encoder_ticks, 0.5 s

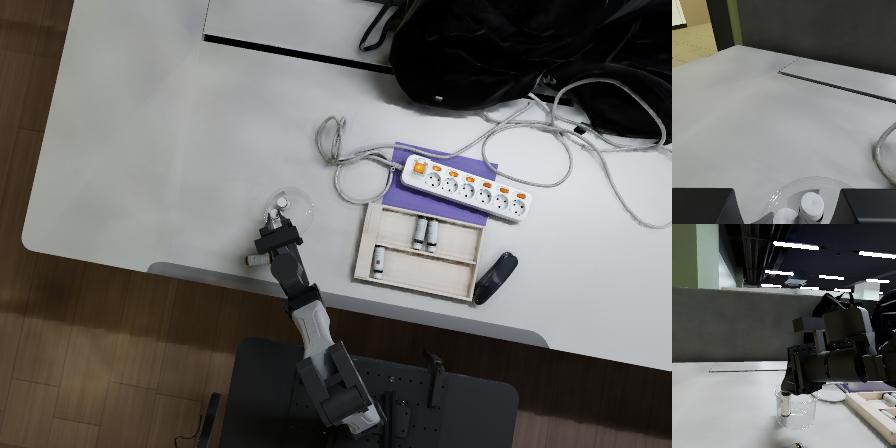R joints 37 113 50 46 6 2, 416 290 96, 83 48 -29, 51 -86 0, 18. Camera 326 114 1508, 7 2 -100, 18 -98 -1
2466,3330,2614,2575,2116,2073,18

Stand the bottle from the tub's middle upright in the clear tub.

2468,3352,2615,2582,2125,2070,12
